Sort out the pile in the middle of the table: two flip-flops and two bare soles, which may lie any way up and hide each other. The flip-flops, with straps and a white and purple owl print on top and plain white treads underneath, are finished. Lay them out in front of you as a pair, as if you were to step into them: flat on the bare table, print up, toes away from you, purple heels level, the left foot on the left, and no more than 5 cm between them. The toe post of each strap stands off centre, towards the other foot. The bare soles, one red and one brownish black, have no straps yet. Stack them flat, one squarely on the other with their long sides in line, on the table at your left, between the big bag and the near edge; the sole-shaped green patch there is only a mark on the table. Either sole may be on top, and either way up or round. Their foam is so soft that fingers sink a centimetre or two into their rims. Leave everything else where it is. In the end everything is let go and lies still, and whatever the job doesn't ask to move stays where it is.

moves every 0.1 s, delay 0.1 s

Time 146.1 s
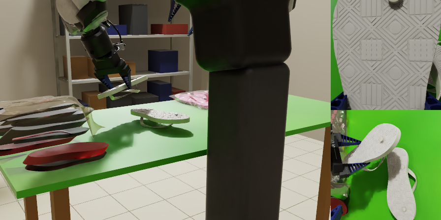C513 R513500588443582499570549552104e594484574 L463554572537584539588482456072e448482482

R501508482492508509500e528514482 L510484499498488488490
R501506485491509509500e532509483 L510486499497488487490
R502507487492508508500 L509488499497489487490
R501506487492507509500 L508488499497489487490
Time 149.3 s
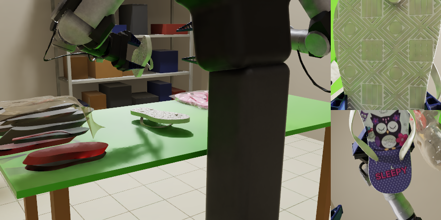C513 R512513556401513492516586452104e619504512 L483525568574535557506412546072e452494470

hold
hold
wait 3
R485502499
R470503498
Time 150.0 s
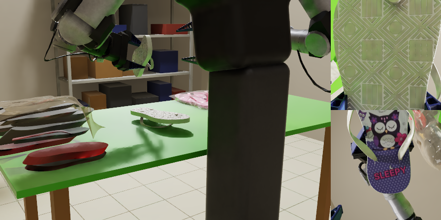C513 R511514556401514492516586452104e618504512 L484525569575534557505412546072e452494470

R466501496
R467501497e490506514
R468502497e492504517
R472502496
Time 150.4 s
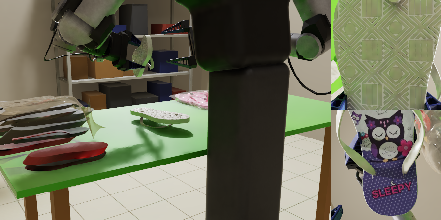C513 R498515555401513492515586451104e613507516 L484525569575534557505412546072e452494470

R478501497
R486500499
R488500499e501499511
R488501500e502499513
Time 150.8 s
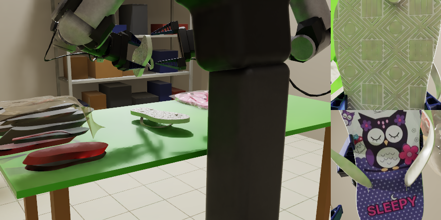C513 R490516554401513492516586452104e609509519 L484525569575534557505412546072e452494470

R489501498
R491500499
R492499499
R493499500
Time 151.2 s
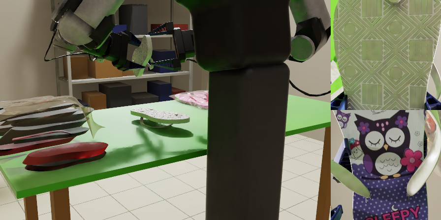C513 R486517554401514492516586452104e608509523 L484525569575534557505412546072e452494470

R493500500e502498509
R493500500e503498510
R495500498
R497499499500500500460
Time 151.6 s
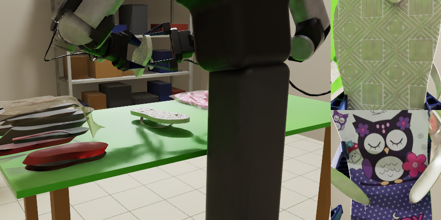C513 R484517554401513492516586452104e608509525 L484525569575534557505412546072e452494470

R499499500500501500460
R499499500500500500466
R500499499500500500483
R500499499500500500486
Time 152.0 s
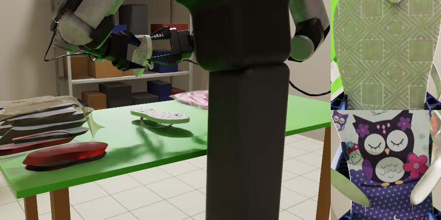C513 R483517554401514493515586451070e608509525 L484525569575534557505412546072e452494470

R500499499500500500486
R500499499500500500486
hold
hold
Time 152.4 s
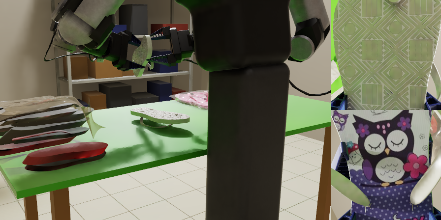C513 R483517554401514493515586451070e608509525 L484525569575534557505412546072e452494470

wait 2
L500500500500500500532
L500500500500500500532
L499501500500500500524
L500501500500500500506
